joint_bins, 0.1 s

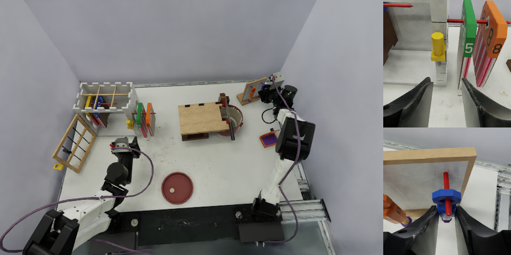R joints -21 128 85 21 -33 -12, 591 -439 111, 93 23 -29, 25 -97 1, 19. L joints -29 63 9 57 -28 -1, 317 221 185, 100 -1 5, -2 -100 3, 35. Camera -99 -21 995, 49 -3 -87, -7 -100 -1

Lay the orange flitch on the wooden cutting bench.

128 128 128 128 128 128 0 121 140 132 135 123 129 117
